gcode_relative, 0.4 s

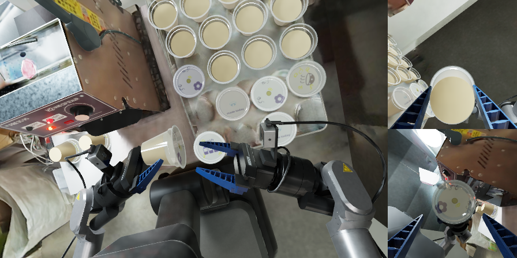R 161 -180 255, 52 83 20, 38 -2 -92, 100. L 202 -94 267, 35 -89 28, -60 1 80, 70. Camera 227 -278 719, 0 21 -98, -30 -93 -20

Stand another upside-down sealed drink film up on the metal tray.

T1 G91 G1 X0.8 Y5.8 Z0.0 A0.0 B-0.2 C0.1 S101.0
T2 G91 G1 X0.9 Y-4.0 Z1.1 A-1.3 B0.3 C0.1 S28.9
